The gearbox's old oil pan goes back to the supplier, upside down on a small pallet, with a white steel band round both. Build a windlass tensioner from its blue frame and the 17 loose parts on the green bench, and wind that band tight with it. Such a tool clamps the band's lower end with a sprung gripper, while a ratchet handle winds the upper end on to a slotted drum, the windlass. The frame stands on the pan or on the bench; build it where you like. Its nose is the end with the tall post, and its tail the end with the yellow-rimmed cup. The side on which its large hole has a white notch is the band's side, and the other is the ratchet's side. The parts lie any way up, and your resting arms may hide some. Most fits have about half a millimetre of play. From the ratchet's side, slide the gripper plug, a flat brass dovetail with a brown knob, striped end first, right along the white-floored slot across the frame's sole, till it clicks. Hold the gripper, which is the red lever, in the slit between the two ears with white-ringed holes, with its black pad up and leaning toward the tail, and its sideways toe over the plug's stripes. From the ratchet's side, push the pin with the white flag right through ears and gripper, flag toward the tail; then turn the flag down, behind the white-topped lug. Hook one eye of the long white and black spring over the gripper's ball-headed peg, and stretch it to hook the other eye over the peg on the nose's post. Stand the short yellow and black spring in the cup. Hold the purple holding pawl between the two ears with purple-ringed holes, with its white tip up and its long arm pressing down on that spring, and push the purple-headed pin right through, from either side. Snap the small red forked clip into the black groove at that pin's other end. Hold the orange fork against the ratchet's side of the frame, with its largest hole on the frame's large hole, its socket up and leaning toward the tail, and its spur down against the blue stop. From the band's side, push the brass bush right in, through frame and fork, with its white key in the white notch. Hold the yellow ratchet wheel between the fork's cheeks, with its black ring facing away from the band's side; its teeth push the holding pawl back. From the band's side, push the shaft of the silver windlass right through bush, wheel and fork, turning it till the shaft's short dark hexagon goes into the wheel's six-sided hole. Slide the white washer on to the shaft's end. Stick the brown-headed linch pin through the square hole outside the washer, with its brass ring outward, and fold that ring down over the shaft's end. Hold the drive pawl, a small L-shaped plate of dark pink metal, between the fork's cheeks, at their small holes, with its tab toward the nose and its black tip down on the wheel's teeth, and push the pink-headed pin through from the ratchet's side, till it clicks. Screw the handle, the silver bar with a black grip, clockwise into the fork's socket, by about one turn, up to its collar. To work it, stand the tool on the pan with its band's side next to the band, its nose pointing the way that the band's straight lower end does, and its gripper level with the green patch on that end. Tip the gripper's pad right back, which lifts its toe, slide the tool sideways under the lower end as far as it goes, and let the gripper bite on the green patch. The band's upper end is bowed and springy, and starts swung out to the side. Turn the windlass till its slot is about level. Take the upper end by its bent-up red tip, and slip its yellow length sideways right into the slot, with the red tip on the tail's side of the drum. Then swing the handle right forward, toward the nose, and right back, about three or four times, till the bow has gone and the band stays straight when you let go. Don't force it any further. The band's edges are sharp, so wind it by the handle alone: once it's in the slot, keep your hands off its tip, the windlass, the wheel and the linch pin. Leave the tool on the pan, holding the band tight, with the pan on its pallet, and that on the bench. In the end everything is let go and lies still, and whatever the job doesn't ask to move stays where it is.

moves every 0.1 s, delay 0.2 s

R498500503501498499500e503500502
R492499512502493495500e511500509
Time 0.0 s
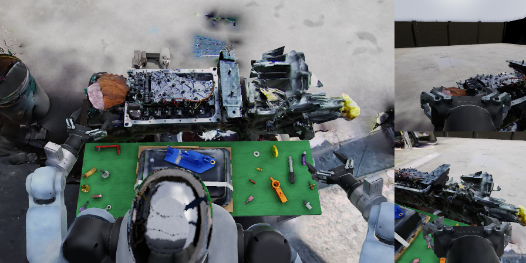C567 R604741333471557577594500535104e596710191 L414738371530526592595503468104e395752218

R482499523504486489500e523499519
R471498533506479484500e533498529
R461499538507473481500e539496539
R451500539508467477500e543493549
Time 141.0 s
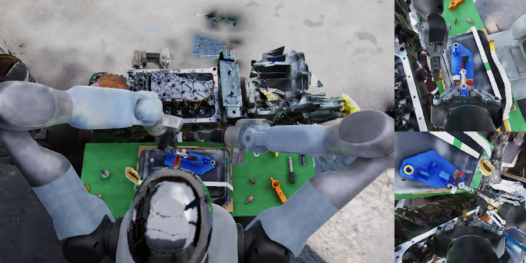C567 R491759357423557528436429470009e596644307 L482767342523597490469497405015e410628317

L497502501
L497501501
L497501501
L495500501
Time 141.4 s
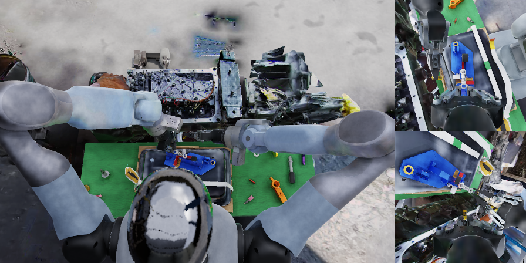C567 R491759357423557528436429470009e596644307 L481767342523597490469498405015e410629317

L494499501501499501490
L494498502501499502490
L494498501501500503490
L493499501
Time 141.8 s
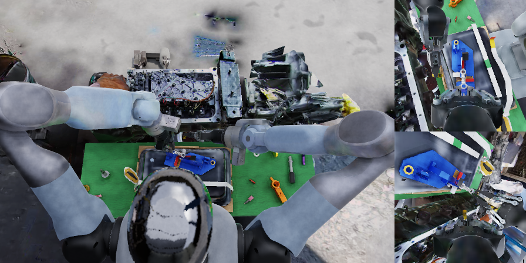C567 R491759357423557528436429470009e596644307 L479767342522597491469498405015e409628317

L493499502501500502490
L495500501
L497500500
L498500500
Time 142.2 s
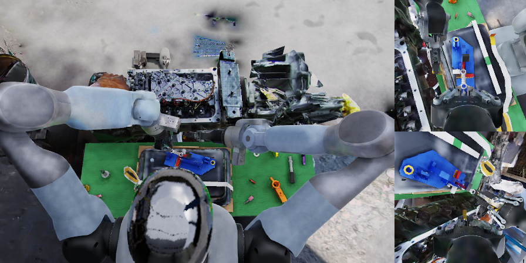C567 R491759357423557528436429470009e596644307 L478767343519598492469498405015e410627316

hold
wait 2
L496499501
L494499501500499499490
L494499502
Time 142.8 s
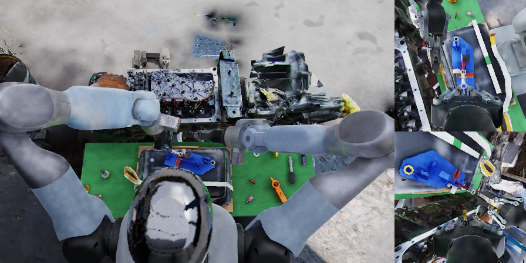C567 R491759357423557528436429470009e596644307 L477767343519598492469498405015e409627316

L494499501499499498490
L493499501
L492500502499499499490
L495500502
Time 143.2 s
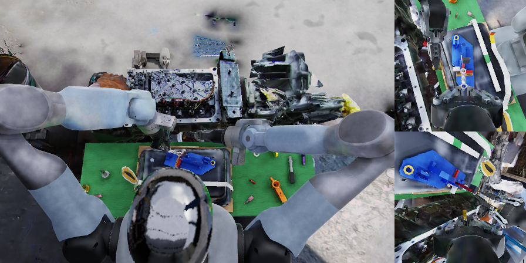C567 R491759357423557528436429470009e596644307 L475766343521597491470498405015e407628315

L497500502
hold
hold
hold
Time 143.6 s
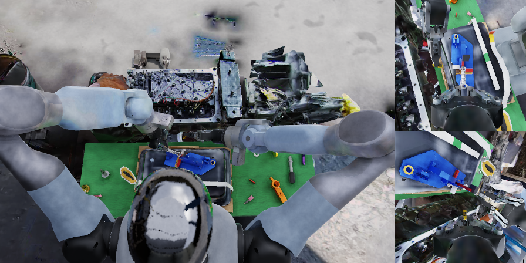C567 R491759357423557528436429470009e596644307 L474766344522597491470497405015e405628314

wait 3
L500501500502501497490
L500502501504502495490
L499503498501501495490
L499504498499500496490
L500504498498500496490
L500504498498500496490
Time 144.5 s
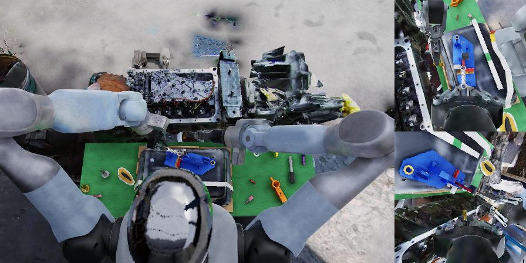C567 R491759357423557528436429470009e596644307 L473767344528596493469502405015e401630313

L500504499498500495490
L500504499498500495490
L500504498498499495490
L501504498498499495490
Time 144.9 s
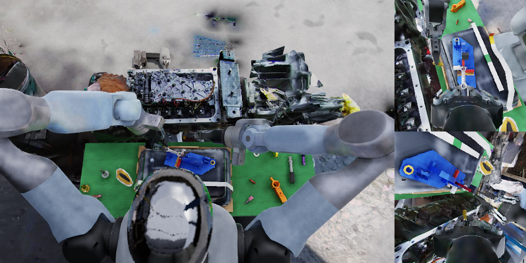C567 R491759357423557528436429470009e596644307 L474768344535593491468503405015e397633313

L501505499498500495490
L501505499498500495490
L501503499
hold
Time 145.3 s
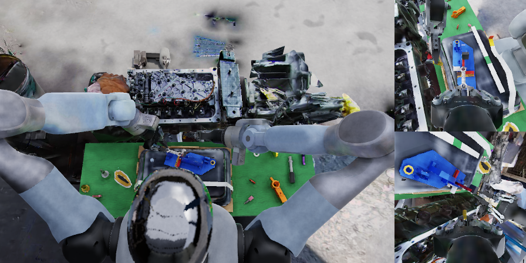C567 R491759357423557528436429470009e596644307 L474769344541590489469503405015e393636314

hold
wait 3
L501500499500500500514
L501500500500500500510
L500500500500500500507
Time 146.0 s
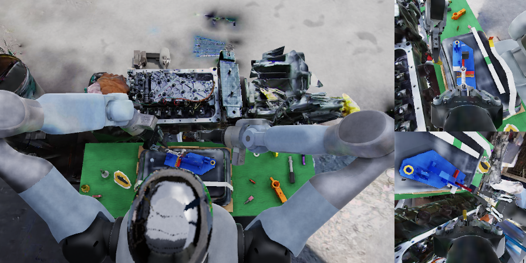C567 R491759357423557528436429470009e596644307 L474770344542590489469503405016e392637314

hold
hold
hold
hold
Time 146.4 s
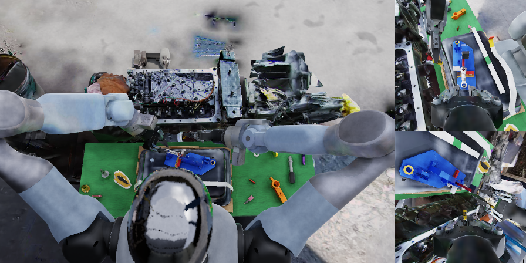C567 R491759357423557528436429470009e597644307 L474770344542590489469503405024e392637314

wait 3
R505502496506494499492
R510504492511488498492
R516506492512488498492
R517505492512488499492
R518504491513488499492
R518504491513488499492
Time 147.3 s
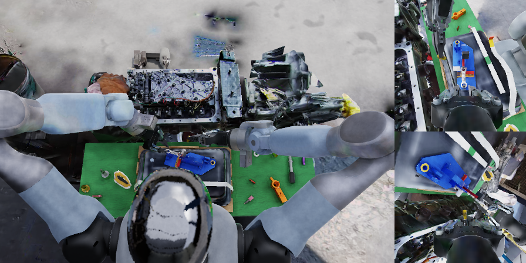C567 R495761353419554522443437447009e598645306 L474770344542590489469503405024e392637314

R518504490513488500492
R519504491513488500492
R520506490513489500492
R520507490514489500492e514511492
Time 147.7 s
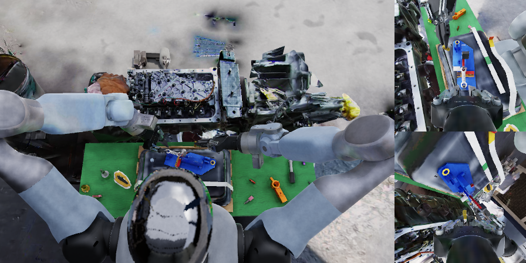C567 R502762349415550517456450426009e601647304 L474770344542590489469503405024e392637314

R520508489514489500492e517514490
R519507490514489501492
R517508490513489501492
R517510490513489501492e522523485
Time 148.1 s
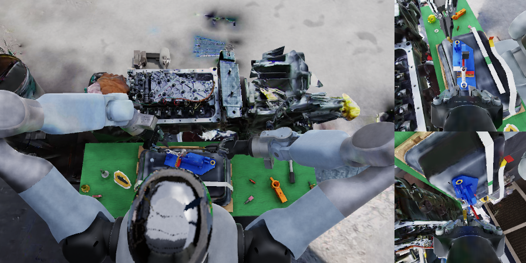C567 R509764344412546512471467410009e607652301 L474770344542590489469503405024e392637314

R516511490514489501492e527530480
R515511493515490502492
R512511494515490503492
R510513494512492502492e516528488
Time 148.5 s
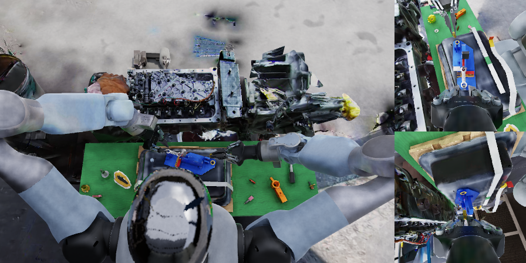C567 R515768339409542505488487402009e614660296 L474770344542590489469503405024e392637314

R507511496508495501492e518528482
R502508500504498501492
R499508501
R499508500e508517492
